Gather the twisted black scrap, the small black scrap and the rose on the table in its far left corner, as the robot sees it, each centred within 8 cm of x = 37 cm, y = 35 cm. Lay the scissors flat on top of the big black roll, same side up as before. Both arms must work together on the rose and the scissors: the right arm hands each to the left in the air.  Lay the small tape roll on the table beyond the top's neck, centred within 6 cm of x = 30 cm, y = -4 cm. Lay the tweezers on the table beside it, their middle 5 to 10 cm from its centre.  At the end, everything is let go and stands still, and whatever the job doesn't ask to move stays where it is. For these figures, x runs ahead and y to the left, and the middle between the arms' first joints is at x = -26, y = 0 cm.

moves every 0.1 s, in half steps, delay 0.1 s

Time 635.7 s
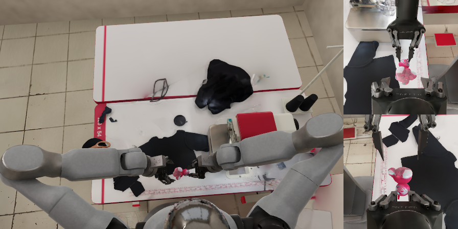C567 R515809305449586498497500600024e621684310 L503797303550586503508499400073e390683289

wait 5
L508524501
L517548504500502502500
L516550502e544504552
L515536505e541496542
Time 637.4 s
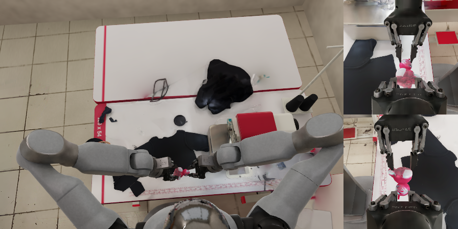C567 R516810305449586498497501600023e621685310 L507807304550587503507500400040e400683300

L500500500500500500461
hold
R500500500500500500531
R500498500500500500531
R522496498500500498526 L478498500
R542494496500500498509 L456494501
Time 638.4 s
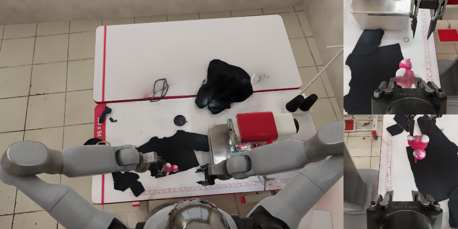C567 R529813298452588502495495600040e630683300 L492807312550587504509499400040e391679289

R624516453502502498491e584482364 L402516623502486500490
R634506478e570460348 L398516623500484502490
R642502507 L400514623502484502490
R649504517 L400516621502486502490e492526503
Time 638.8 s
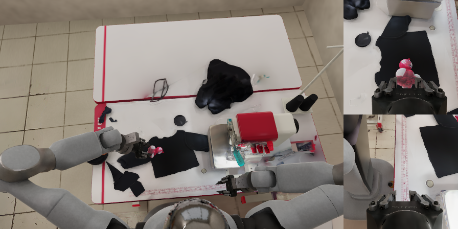C567 R553815288452588502494494600029e643678278 L473809334549587509518499402040e388680285

R655504518 L398518619500486502490e497532512
R656506514 L401514625502486500490
R657506518502500496500e486462481 L401514625502486500490
R655506520e496480482 L398514623502486502490
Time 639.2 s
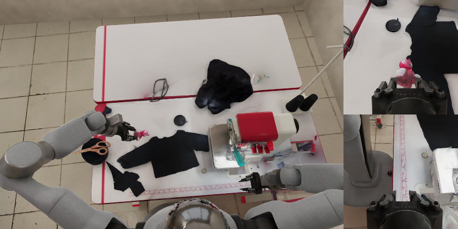C567 R581815291452587503495494600029e639664271 L454812357549586512526499404040e389685288

R653508536501498492500 L396514624502486502490
R648510547501496488500 L396514624502486502490
R640514566501492486500 L400520617502486502490
R631516575499490486500e524540496 L405526611502486502490
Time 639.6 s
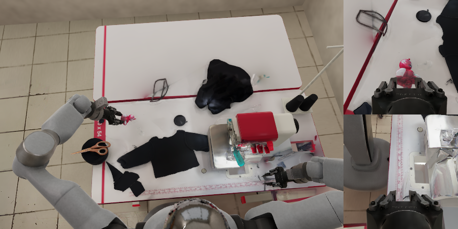C567 R609817298456590502491494599029e640664269 L436816379548586516534498406040e395693297

R622516590500488484500e530554495 L432544578502490502490
R617516596502488484500 L457558549504494502490
R613514597500488484500 L482550518
R614516591498488484500 L493534507
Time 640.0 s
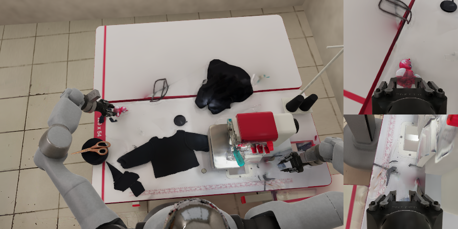C567 R632820315465594497482496598029e644674271 L425825392546587519539499408040e402706305

R601514580501490486500e513564525 L499514506500500500530
R588514567501492486500e507556525 L502506504500500500530
R561510548501496492500 L502500502500500500526
R544506534499496494500 L502500502500500500509
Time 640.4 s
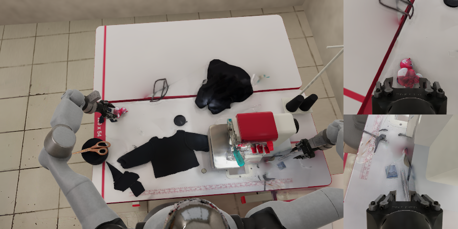C567 R652823330475597495474498597029e645685277 L424828392546587519539500408067e404709306

R524504514
R509502505e502508500 Le507492505
Re505506491 Le504492504
hold
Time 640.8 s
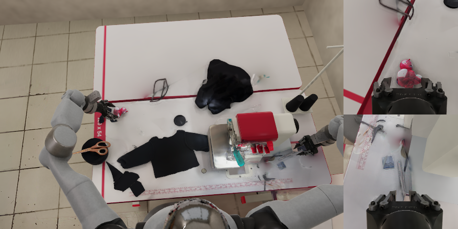C567 R654823332476597494473499596029e645687280 L425828392546587519540499408068e404709307

hold
hold
hold
R479516490 L489482495
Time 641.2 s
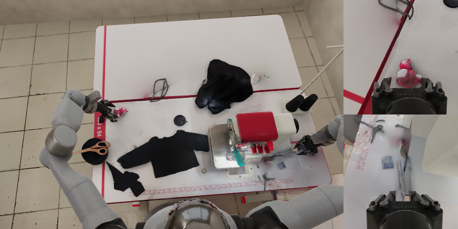C567 R654823332476597494473499596029e645687279 L424828392546587519539499408068e404708306

R456530483 L481466492
R452532483 L462438484500500500511
R469526489 L451420473500500500511
R485520495e507518493 L447418475500500500523
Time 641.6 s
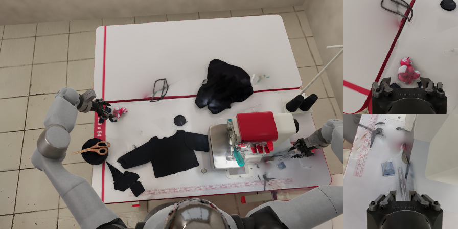C567 R649828330477597494473500596029e645688279 L419819391546587520540500408074e400703303

R490514499e507518491 L455430475500500498518
R492510501 L470452479500500498519
R494510501 L474466485500500500510
R498508502500500500471 L493486491498502500506
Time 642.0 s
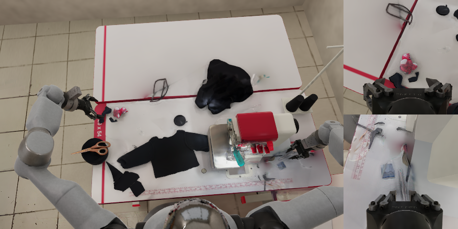C567 R647831329476597493473500596029e646690279 L410806387546586521540500408098e394694297

R498506502500498500471 L500496496
R500504498500500500482e505508491
R498502500500500500493e507508489 L500502498
R498502498500500500493 L502502498
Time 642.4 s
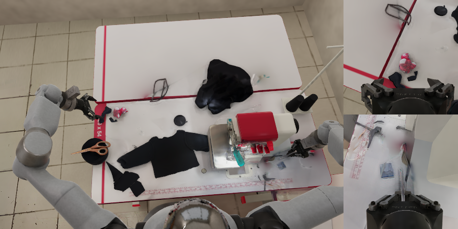C567 R647832330477597493473500596008e646691279 L409804386546586520540500408101e393693296

R498502498500500500493 L502504498
L502504498
hold
hold
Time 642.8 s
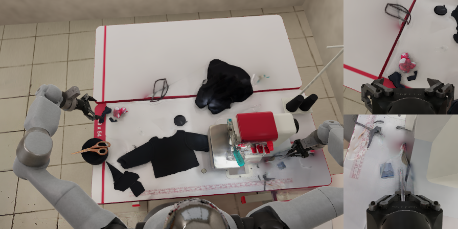C567 R647832330477597493472500596008e647691278 L409805386546587520540500408101e393693296

hold
R499484486
R497464474
R467444449494518505493
R445438439491530509493
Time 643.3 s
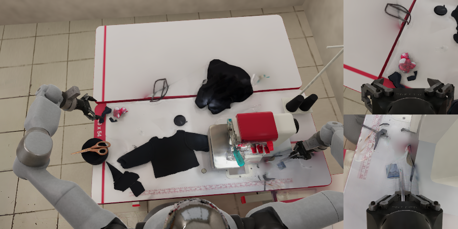C567 R648827325478597492475502597008e649690271 L409805386546587520540500408101e393693296

R441460460495522511493e519506416
R428472461491532511493e502478458
R405472442483550514493
R399472422477554514493
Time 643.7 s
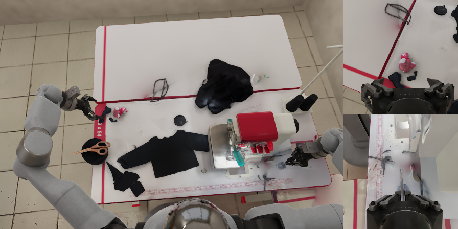C567 R636819315469595492501509600008e651687256 L409805386546587520540500408101e393693296

R401472420477554512493
R389474421479552512493
R377476422481548512493
R364480432485538512493
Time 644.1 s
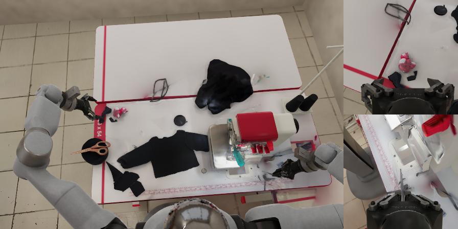C567 R612813299456590494542526587008e647672255 L409805386546587520540500408101e393693296

R357484443489530511493
R349488462495518509493
R348492472499510506493
R341490482505504508493
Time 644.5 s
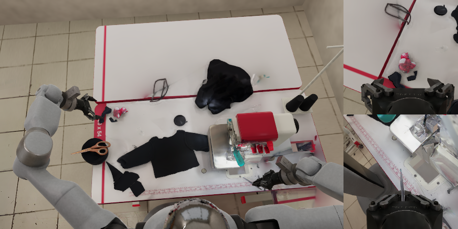C567 R589812292452588498555532578008e646670254 L409805386546587520540500408101e393693296

R340492485505502508493
R338492485505500508493
R338490487505500508493
R339488497507500505493
